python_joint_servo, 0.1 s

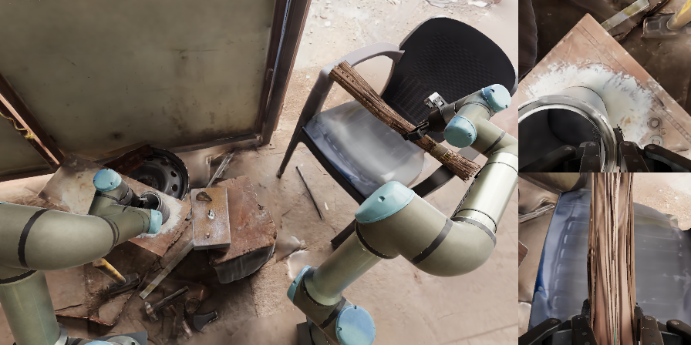R joints 40 -71 78 -100 -70 97, 580 -685 287, 30 18 -94, 55 -83 1, 43. L joints 75 -58 122 -158 -94 -27, 527 322 -74, 5 -7 -100, -23 97 -8, 15. Camera 4 19 1188, 45 -14 -88, -13 -99 9
right.servo_j([0.696, -1.245, 1.359, -1.737, -1.219, 1.697])
right.gripper.move(0.043)
left.servo_j([1.313, -1.017, 2.124, -2.755, -1.636, -0.478])
left.gripper.move(0.015)

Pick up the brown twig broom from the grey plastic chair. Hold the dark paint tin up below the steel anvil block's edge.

right.servo_j([0.704, -1.271, 1.294, -1.642, -1.233, 1.675])
right.gripper.move(0.003)
left.servo_j([1.268, -1.127, 2.186, -2.702, -1.626, -0.529])
left.gripper.move(0.000)
